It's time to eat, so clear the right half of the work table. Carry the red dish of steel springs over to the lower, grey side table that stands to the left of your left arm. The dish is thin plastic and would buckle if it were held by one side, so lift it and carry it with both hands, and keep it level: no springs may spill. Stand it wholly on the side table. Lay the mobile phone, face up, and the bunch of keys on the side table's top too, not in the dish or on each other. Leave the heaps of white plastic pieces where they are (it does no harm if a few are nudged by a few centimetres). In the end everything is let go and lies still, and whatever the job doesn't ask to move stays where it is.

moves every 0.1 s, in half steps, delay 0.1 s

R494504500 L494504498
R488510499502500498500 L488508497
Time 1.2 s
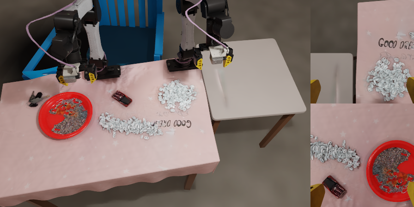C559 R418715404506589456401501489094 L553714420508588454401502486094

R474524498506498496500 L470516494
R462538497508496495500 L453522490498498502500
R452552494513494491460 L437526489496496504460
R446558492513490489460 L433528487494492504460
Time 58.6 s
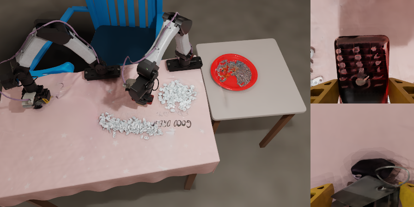C559 R345786424508597478400507493073 L478775423482598510523495597051

R552428452495464508500 L587500486504458498500
R560446450496460506500 L587500484502458498500
R566458453494458506500 L584500480500458500500
R569466457494458506500 L584502480500460500500
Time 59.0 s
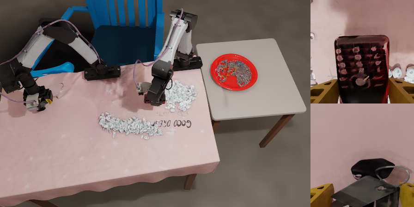C559 R354780416511597479403506475073 L493775421482598508501492600051

R575470461494456504500 L583502484500460500500
R575470459492456505500 L585502486500460500500
R575470461492456505500 L585500490498460500500
R577470464490458503500 L585500492498460500500
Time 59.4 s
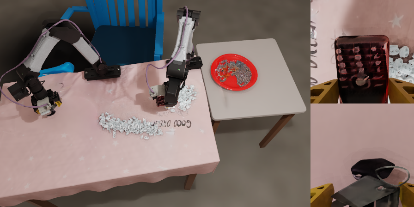C559 R367779411516597483411507454073 L508775419481598504479492597051

R577470466490458503500 L585502494498460500500
R579470468490458503500 L585502494500460500500
R582470472490456501500 L586504498500460500500
R582472474490456501500 L586502500500462500500
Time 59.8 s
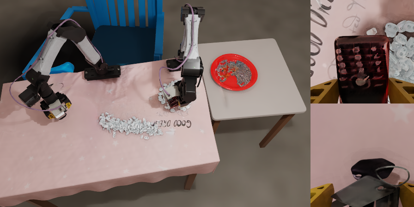C559 R379779407519597486422506438073 L521775419480598499460493591051

R584472478490456501500 L586502504500462500500
R586474482490458499500 L586502504500462500500
R587472484490458499500 L586502508500460500500
R585472486490458499500 L585502512500460500500
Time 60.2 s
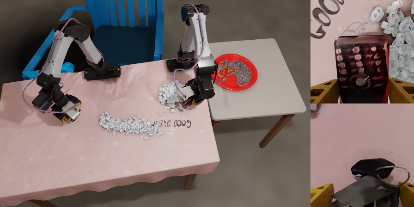C559 R393779405521597491438506422073 L536775419481598494441493581051

R587472490490456497500 L585502514500460500500
R589474495490456497500 L585502514500460500500
R588474501492456495500 L585502516500460500500
R590474503492456495500 L585504518500460500500
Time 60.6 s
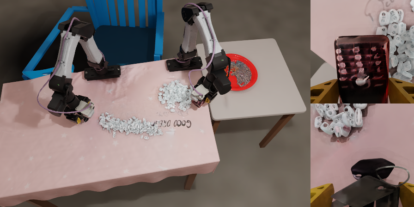C559 R408778404523597496460506408073 L552775422483598490423493563051

R590474505492456495500 L585504520500460500500
R590476509492456495500 L585504520500460500500
R589476515492456493500 L585508520500460500500
R587476517492458493500 L585512520500460500500
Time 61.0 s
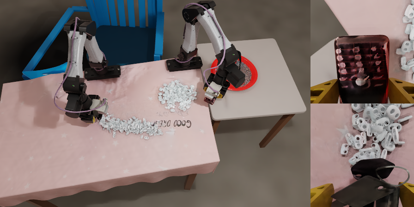C559 R420778405524597501480506402073 L564775427485598486412493547051

R587474521492456493500 L583526516500460500500
R589474523492456493500 L579538516500462500500
R588474527492456493500 L569556511500468498500
R586476530495456492500 L559572510500472498500
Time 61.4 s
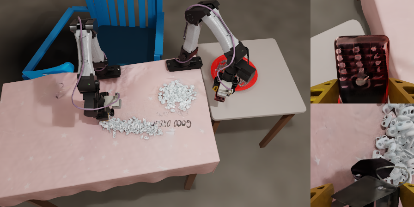C559 R436778409523597507507505400073 L578778432489598483403493525051

R584476534495454492500 L545588509502478500500
R581476538497454492500 L539596509500480500500
R581476542497452492500 L534596503496486494500
R579476546497452492500 L530596500493488489500
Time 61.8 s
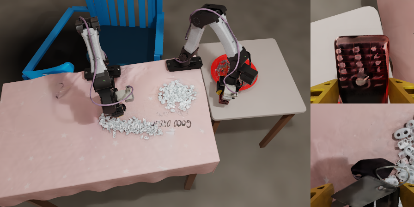C559 R448778415521597512531505405073 L583790435490598483401492513051

R577478548497452492500 L527586494489492485500
R575478550499452490500 L527580490487494483500
R570486551499452490500 L527562488489494485500
R568494553499454492500 L527550488493496489500
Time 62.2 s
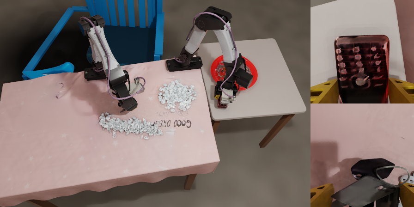C559 R460778423517597517555505417073 L584802436495598480401497511051

R561512549501458492500 L525534490495496492500
R551526540501464492500 L519524493496496496500
R536526525501474492500 L510520499
R529526512499482492500 L504518502
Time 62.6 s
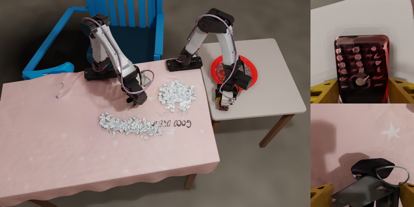C559 R467781432513597521572506430073 L586805435499597477401501510051

R528520502497488490500 L502518504
R524522500499490490500 L500518504
R522518500499492492500 L500518504
R520514498499492492500 L500514504
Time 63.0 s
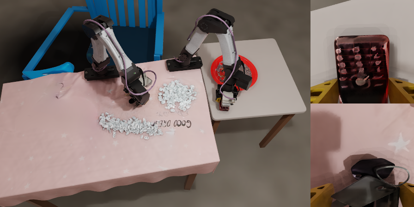C559 R469786434512597522575506435073 L587806435499597477400501510051

R518510497499494492500 L500508502
R514510495499496492500
R514510495499496492500
R514508495499496492500
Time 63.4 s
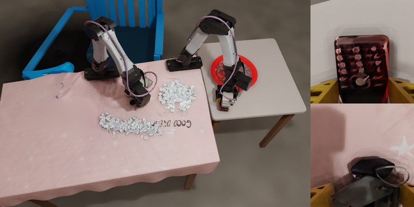C559 R470789434512597522576505436073 L587808435499597477400501509051

R514506495501496492500
R512500497501496492500
R512500497501496492500
R512500497501496492500
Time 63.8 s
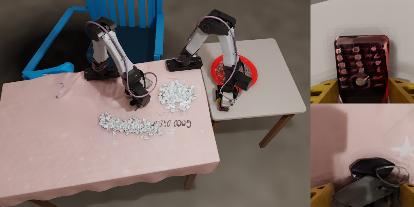C559 R470790434512597521577505436073 L587808435499597477400501509051

R512500497500498494500
R512500497500498494500
R512500497500498494500
R510500499500498494500
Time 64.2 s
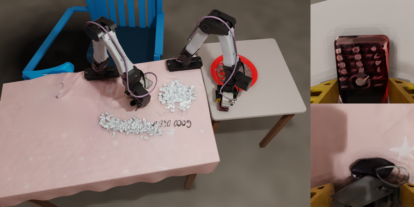C559 R470791434513597521577504436073 L587808435499597477400500509051

R508500499
R506498500
hold
hold
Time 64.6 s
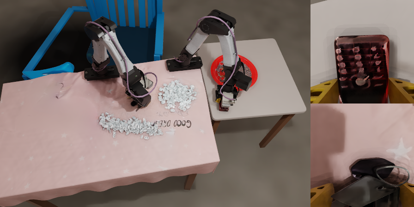C559 R471791433514597521577502437073 L587808435498597477400500509051

R502498500502500498522 L500500500500500500524
R502498500502500498522 L500500500500500500524
R500498500500500500513 L500500500500500500514
hold
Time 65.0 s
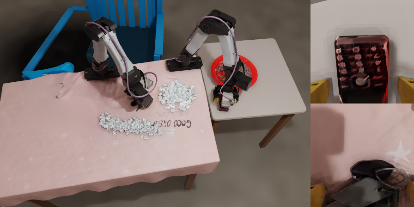C559 R471791434515596522578502437093 L587808435498597477400500509073

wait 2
R498494498 L500494500
R498488498 L500486500
R496468496 L500468500
R496448496500504502500 L502448498
R491428489498512504500 L504420494
R485414485496522504500 L507402488
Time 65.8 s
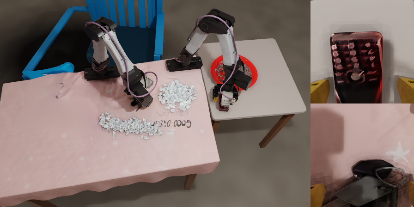C559 R472788434514596523578504437093 L585805436497598479400499509073

R475418480496534506500 L501394486498502496500
R464430475497546508500 L489396489
R458448475497554512500 L475402492504504502520
R456458473497558512500 L465404491504506502520
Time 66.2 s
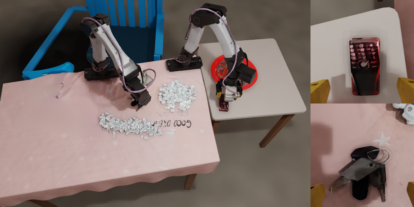C559 R470779431517597520568503426093 L587791434500597476400502509078

R458464471495560510500 L453412488506508502511
R460470467495560510500 L445420486506508500500
R460474467493560508500 L433438481506508500500
R460480469493560508500 L427452481506508500500
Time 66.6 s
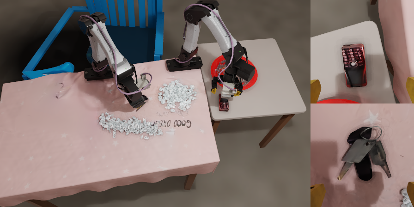C559 R465776427517597515545506411093 L579779430497597477401500514093

R460482471493560508500 L421466478504508498500
R460486471493562508500 L422474476502508496500
R460488469494562506500 L421480478502508494500
R460488467492562505500 L419488484502506496500
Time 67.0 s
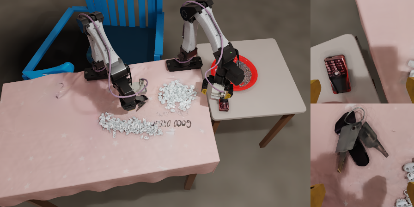C559 R460775424517598511519507402093 L566775425494598480403499523093

R461488465490562503500 L421492488502506496500
R463486463490562503500 L421490490502504496500
R463486463490562503500 L421488488500504494500
R463486463490562503500 L421488488498504494500
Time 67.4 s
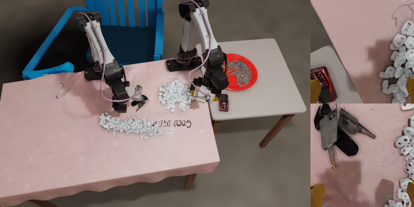C559 R455775420517598505490507401093 L551776423493598482405498530093

R461486465490560503500 L420490492498504494500
R461484465488562503500 L422490494496504494500
R461482463488562501500 L422488494496504494500
R461478463488562501500 L422488494494502496500
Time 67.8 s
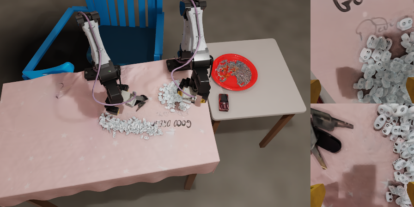C559 R450775416515599501462506408093 L536776422492599485407498537093

R459476463488562501500 L422488494494502496500
R459474463488562501500 L424488494492502495500
R459470463486562501500 L422488496492504495500
R461468461484562501500 L422486496490504497500
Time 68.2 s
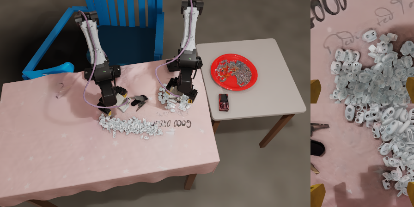C559 R446774413514599497441506420093 L523776422492599487410498543093

R461466459484562499500 L420486496490504497500
R459464457482562499500 L420486496490502497500
R459462455482562499500 L418486494490502499500
R459458453480562499500 L418486494488502499500
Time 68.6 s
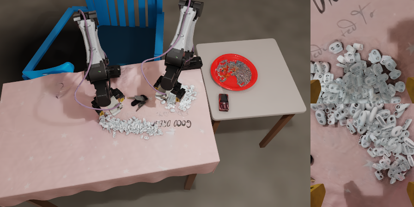C559 R440773410511599492418505442093 L507776426491599487413499550093

R460456451480562499500 L416484494486504501500
R458456451478562498500 L414484496486504501500
R461458453480558501500 L414484500488504503500
R467460457480550501500 L418486498488502503500
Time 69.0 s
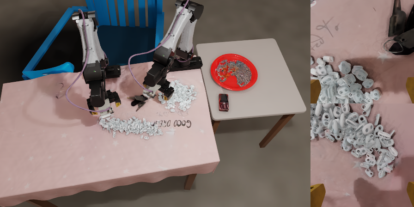C559 R436772406509599488406504467093 L494777429491599487417499555093

R475462462480536501500 L440484494488500503500
R480466468482526501500 L450488492488500503500
R484466471482520503500 L457490491488500503500
R486466471482516503500 L454490493488500503500
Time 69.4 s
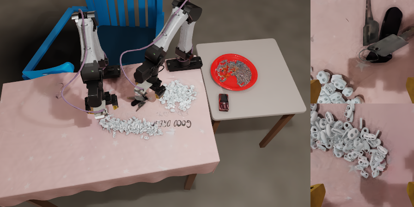C559 R433771404507599486402504482093 L485777432489599487419499558093

R486466471482512503500 L457490491488502503500
R488466471482510503500 L467486485488500503500
R488466471482510503500 L471486484488500503500
R488466471482508503500 L473488484488500503500
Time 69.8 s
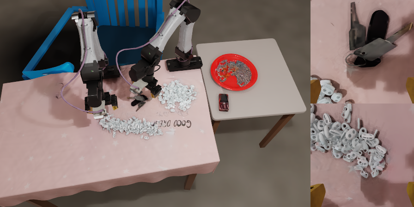C559 R433771404507599486401504485093 L480778434489598487420499559093

R488466473482508503500 L473490486488500503500
R490470475484506503500 L473490486490500503500
R493482483490504503500 L473490486490500503500
R496494494 L477490486490500503500
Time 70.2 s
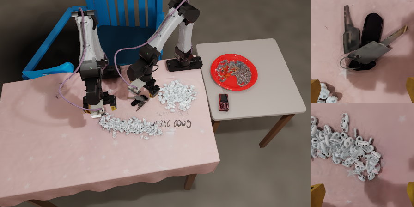C559 R432767401505598479401503487093 L478779434488598486420499560093

L479488484490500503500
L483486483488500503500
L485486483490500503500
L487486483490500503500
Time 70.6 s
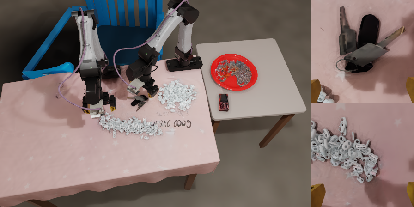C559 R431766400504597477401501488093 L476780435488598486420499560093

L489486483490500501500
L489486485490500501500
L489488485492500501500
L491490487494500502500
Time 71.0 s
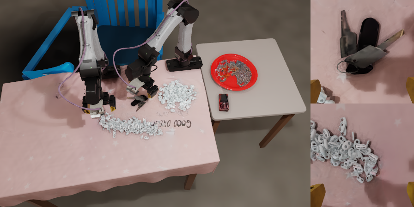C559 R431766400504597477401501488093 L476779434488598484420500560093

L495494492
hold
hold
hold
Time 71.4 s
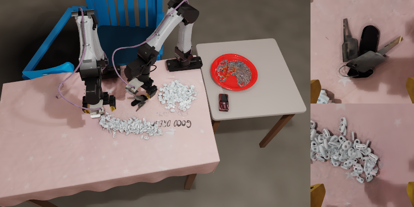C559 R431766400504597477401501488093 L475778432487597481420501560093

hold
L500506500
L498512500
L494528498
L492542495
L496538498
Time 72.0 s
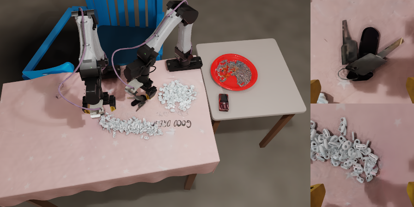C559 R431766400504597477401501488093 L474780432487597481420501560093

L500540500500502500500
L500538500
L500540500
L502538502
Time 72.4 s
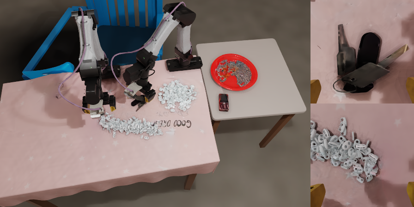C559 R431766400504597477401501488093 L473784431487597481420501560093

L504530502
L504524502
L504526502
L506528504
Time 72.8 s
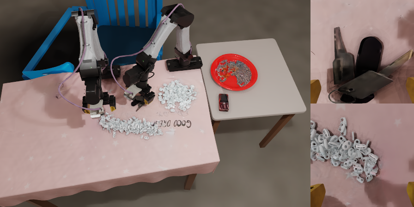C559 R431766400504597477401501488093 L472788430486597480420501560093

L508530507504504498500
L510524507
L510520507
L509514509
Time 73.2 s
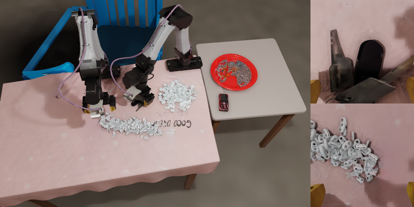C559 R431766400504597477401501488093 L471790429486597480420501561093

L509514511
L511514513
L511514513
L509512511
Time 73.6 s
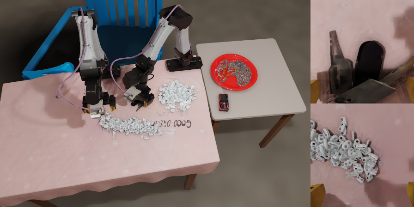C559 R431766400504597477401501488093 L471791429486597480421501561093

L504506506
hold
hold
hold
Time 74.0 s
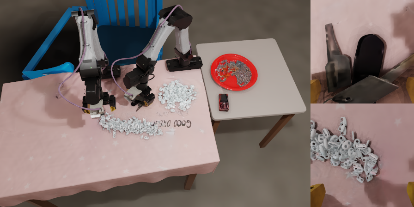C559 R431766400504597477401501488093 L472792430487597482422501562093

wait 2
L502500498498498500495
L502500498498498500495
L502500498500498500491
L500498500500500500491
